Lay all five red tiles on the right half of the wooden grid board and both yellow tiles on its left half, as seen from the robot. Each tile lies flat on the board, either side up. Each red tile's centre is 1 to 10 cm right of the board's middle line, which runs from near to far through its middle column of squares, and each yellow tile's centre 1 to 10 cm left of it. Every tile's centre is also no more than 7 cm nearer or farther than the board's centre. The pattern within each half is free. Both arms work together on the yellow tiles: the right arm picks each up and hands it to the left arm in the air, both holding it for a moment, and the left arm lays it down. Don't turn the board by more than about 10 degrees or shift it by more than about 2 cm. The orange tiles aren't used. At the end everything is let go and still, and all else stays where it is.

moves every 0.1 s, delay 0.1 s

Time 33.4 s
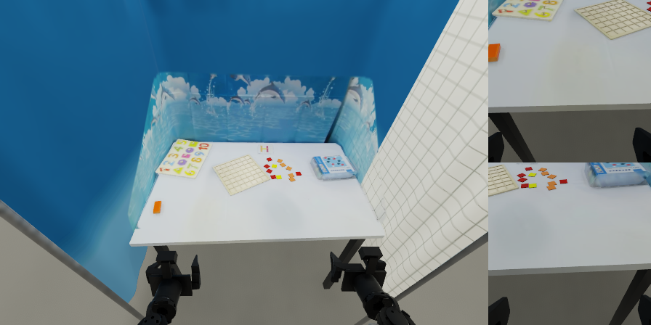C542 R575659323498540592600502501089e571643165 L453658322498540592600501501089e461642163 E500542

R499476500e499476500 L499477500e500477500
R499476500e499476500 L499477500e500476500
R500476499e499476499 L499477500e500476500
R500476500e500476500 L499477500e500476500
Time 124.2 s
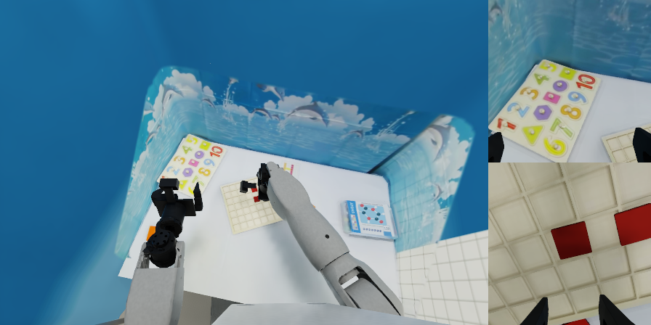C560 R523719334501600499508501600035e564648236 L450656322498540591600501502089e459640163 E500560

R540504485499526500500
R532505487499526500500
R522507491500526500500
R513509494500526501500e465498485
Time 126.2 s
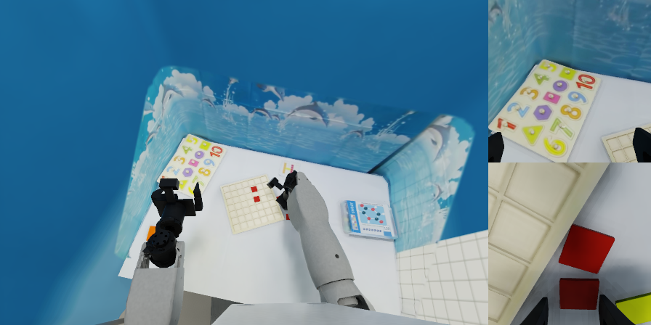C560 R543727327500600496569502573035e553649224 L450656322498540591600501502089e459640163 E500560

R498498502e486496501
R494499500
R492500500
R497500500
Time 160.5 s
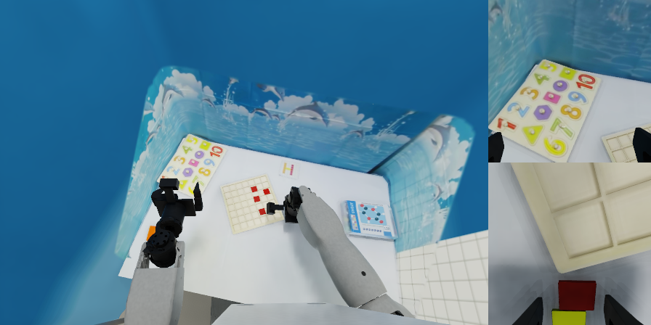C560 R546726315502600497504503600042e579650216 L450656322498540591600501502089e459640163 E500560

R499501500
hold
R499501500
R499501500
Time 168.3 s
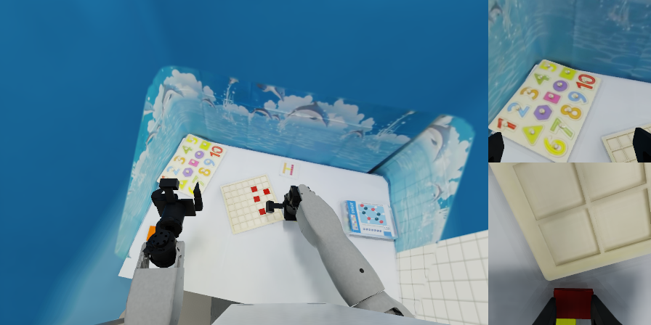C560 R545727316501600497504503600024e578650217 L450656322498540591600501502089e459640163 E500560

R489490511500496499500
R482491517500492500500
R479490524500490500500
R478491526501489500500
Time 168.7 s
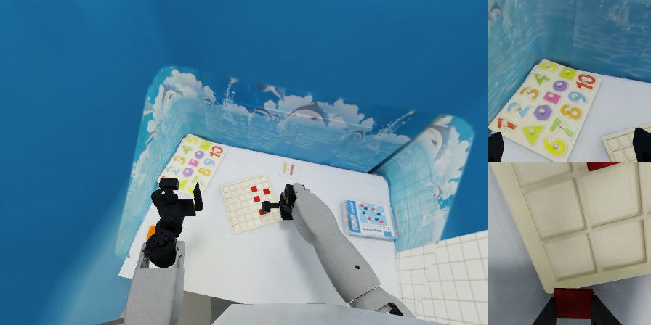C560 R540726318502600496496504600024e576650221 L450656322498540591600501502089e459640163 E500560

R478492526501489500500
R480497522501488499500
R481500521501488499500
R486501516500491499500
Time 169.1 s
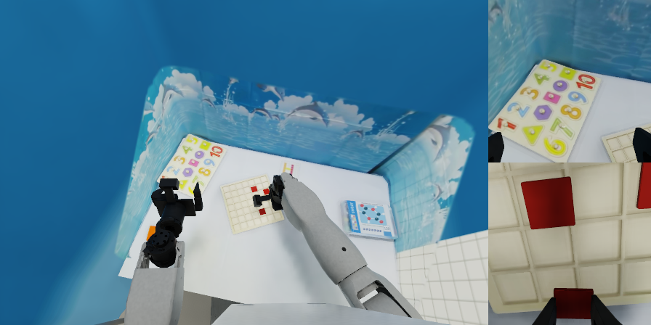C560 R532726327502600498480502598024e573649231 L450656322498540591600501502089e459640163 E500560

R491501512500494500500
R496499506500497500500
R499498502
R501497500
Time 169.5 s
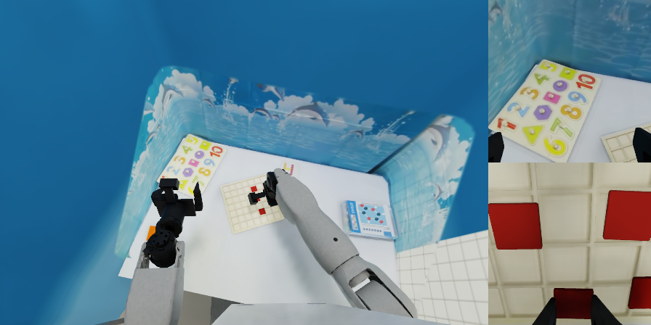C560 R528726332502600499473501596024e570648236 L450656322498540591600501502089e459640163 E500560

R501497499
R501497499
R500497499
R500497499
R500498500
R500498500
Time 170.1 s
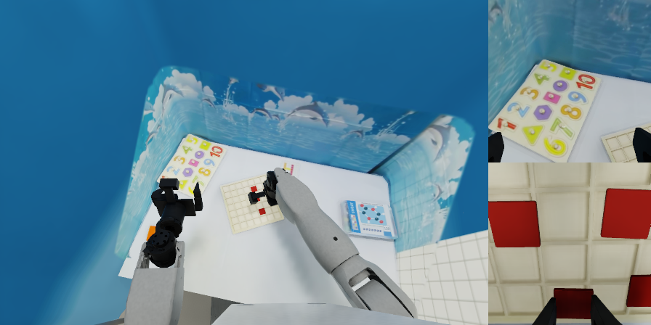C560 R528726332502600499473502596024e570648236 L450656322498540591600501502089e459640163 E500560

R500498500
R500498500
R500498500
R500498500
R500498500
R500498500
R500498500
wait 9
R500498500500500500521
R500497500500500500521
R505489496500502500513
R510481493500505500500
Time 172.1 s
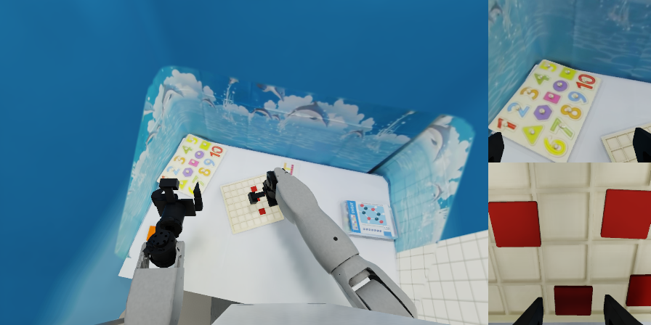C560 R528725332502600499473502596042e571648235 L450656322498540591600501502089e459640163 E500560

R527482481500509500500
R543488470500512499500
R549499463499512499500
R546506461499512499500
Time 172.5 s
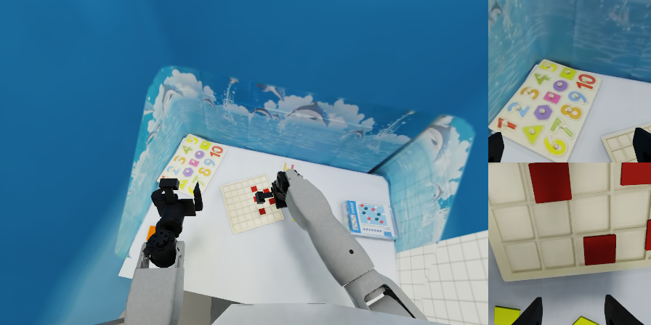C560 R538718326502600500484500599043e577649227 L450656322498540591600501502089e459640163 E500560

R534510469499512500500
R525511477500512500500
R512512486500509500500
R505511494500507500500
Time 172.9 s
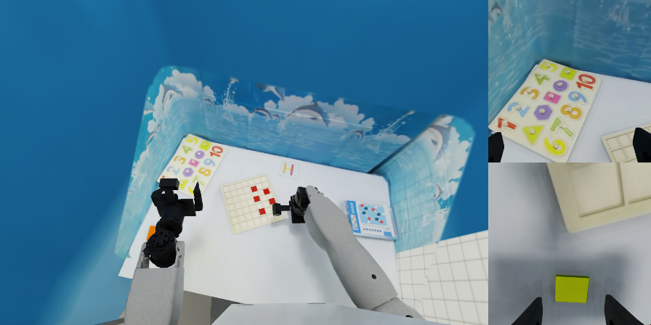C560 R552724313503600497500503600043e583650214 L450656322498540591600501502089e459640163 E500560

R501505501500504501500
R499500502
R500498502
R501497503
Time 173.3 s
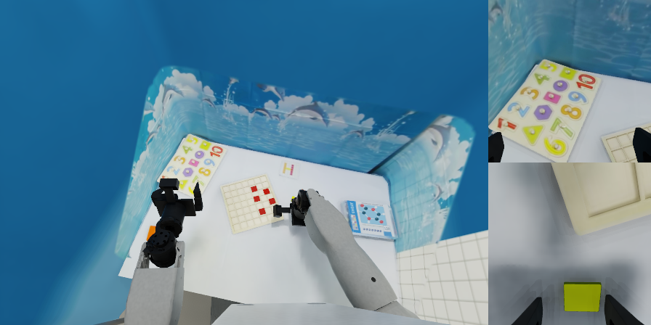C560 R552726312502600497504503600043e583650212 L450656322498540591600501502089e459640163 E500560

R501497502
R501497502
R500498502
R500498501
R500498501
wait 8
R500498500
hold
hold
hold
hold
R500498500
hold
R500498500
R500499502
R500500503
R500501502
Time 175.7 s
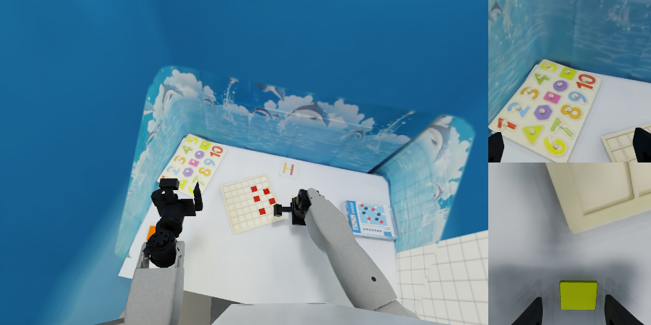C560 R552726312502600497504503600043e582650213 L450656322498540591600501502089e459640163 E500560

hold
R499500501
hold
R499500501
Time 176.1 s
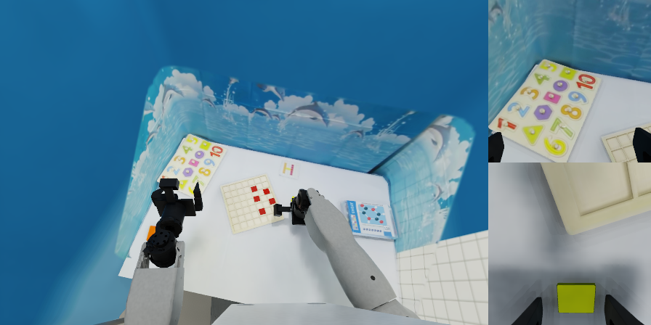C560 R552727313502600497505503600043e582650213 L450656322498540591600501502089e459640163 E500560

R500500501
R500501501
hold
R499500501
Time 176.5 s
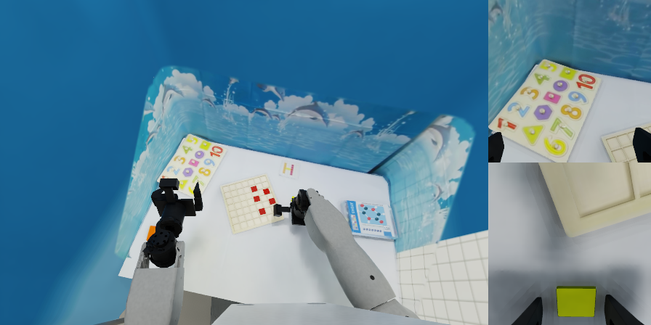C560 R552728313502600497505503600043e582650213 L450656322498540591600501502089e459640163 E500560

hold
R499500500
R500501500
R500500500
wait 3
R500501500500500500486
R500502500500500500485
R500502500500500500491
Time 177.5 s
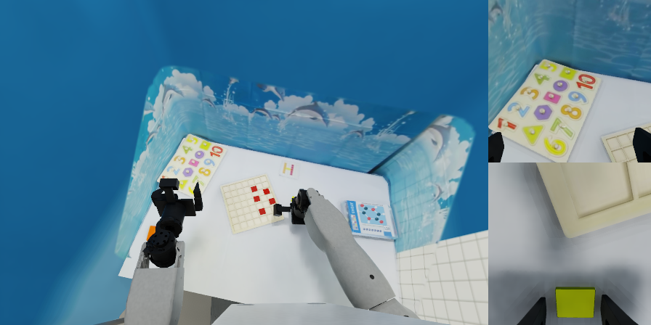C560 R552728313502600497505503600033e582650214 L450656322498540591600501502089e459640163 E500560

R500501501
hold
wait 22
R501500500501500499492
R501500500501500499492
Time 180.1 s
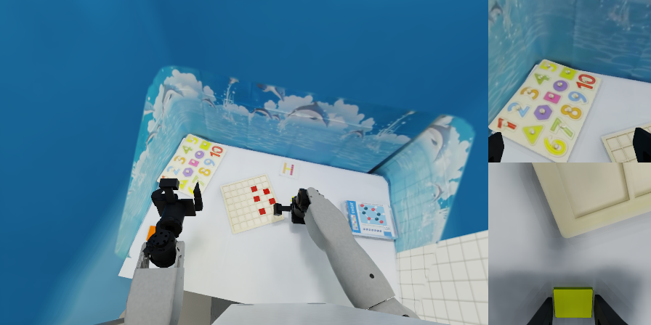C560 R552728313501600496506504600027e582650214 L450656322498540591600501502089e459640163 E500560

R501500501501500500495
R501499503
R501499503
R501500502
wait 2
R500500502
R500499502
R501500502
R501500502
R500499502
R501500502
R501500502
R501499502
hold
R500500502
R501500502
R501500502
hold
R500500502
hold
R501499502
R501499502
R501500502
R501500502
R501500502
R500499502
hold
R501500502
R501497502 L503500500499502498471
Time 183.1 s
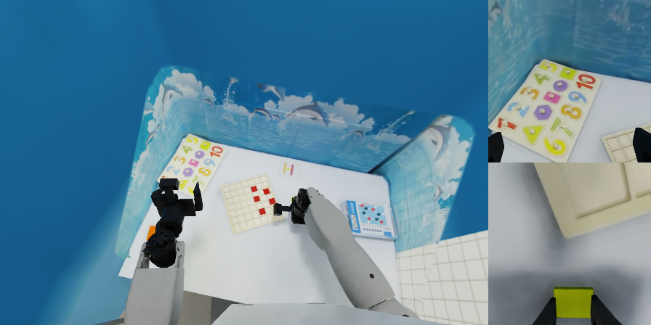C560 R552728313501600496506504600024e582650214 L450656322498540591600501502089e459640163 E500560

R500495502 L506503500498504495471
R500492502 L512506500497508491483
R501489500 L513508501495509489500
R500488500501498503500 L516511501495510489500
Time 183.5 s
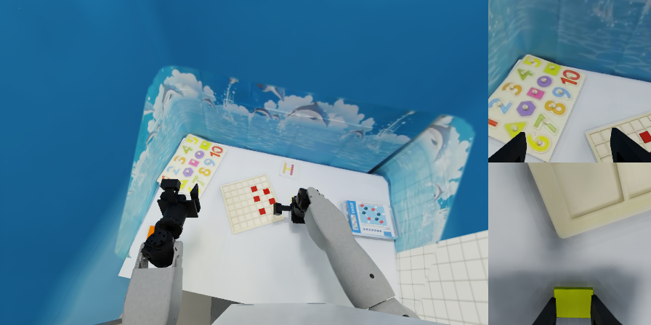C560 R552727314501600497506503600024e582650214 L454659321509543590599492494058e458640163 E500560

R500489500501498505500 L520511502496510489500
R501489498502497509500 L525513502496511489500
R501487498503496513500 L527516501495511489500
R500483498503496514500 L528516501495510488500
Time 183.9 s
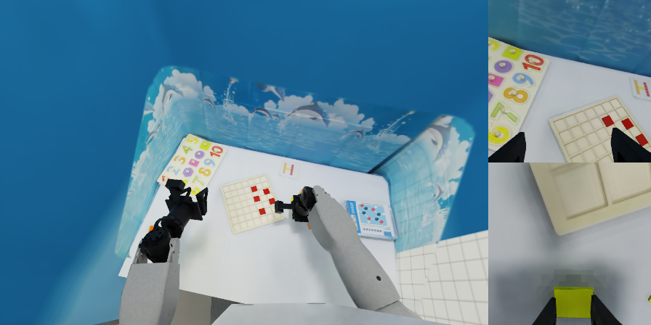C560 R551723315491600500503500600024e583650212 L462665321529545584595475481059e454641166 E500560

R499481499503496513500 L528516502495510488500
R495478500503496514500 L529516502495510489500
R492475501503496514500 L529516502495511489500
R490474502504496514500 L528515502496511488500
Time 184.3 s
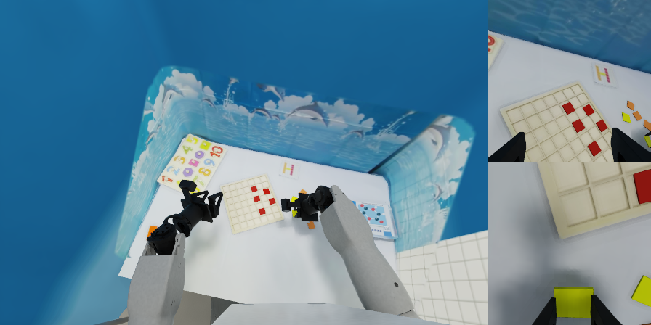C560 R549716315470595503498496600024e586649208 L475672320548544575586458470059e452643170 E500560

R487474503504495514500 L527516502495510488500
R486476503503495514500 L527516502495510489500
R485477504503496514500 L529515502495511489500e490504521
R484478504503496514500 L529514503496511489500
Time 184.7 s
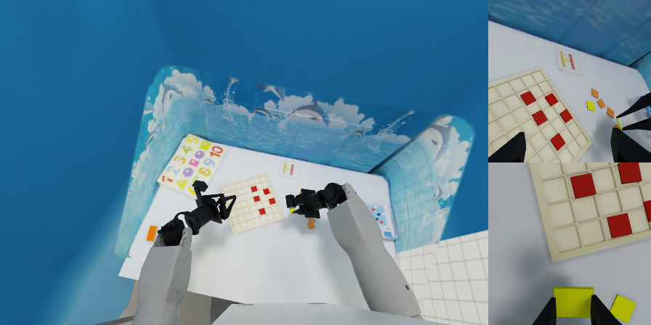C560 R545708317452587505495491599024e586649207 L487679320566539564572442462059e451645177 E500560

R483479504503495514500 L526514503496510489500
R483482503503495514500 L527514503495510489500
R484483504504496514500 L529514503495510488500
R485487502503496514500 L528512503495511488500
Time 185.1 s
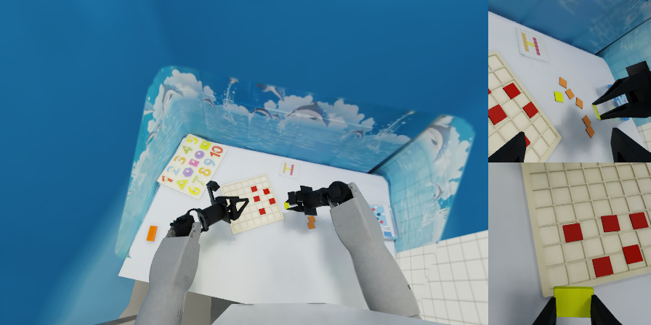C560 R538701318435575506492485599024e584650208 L499686320581530551554428456059e448647185 E500560

R485488502503495514500 L525511504496510489500
R486490502503495514500 L522510504496510489500
R487489503504496514500 L521508504496510489500
R488491502504496514500 L520507504495510489500
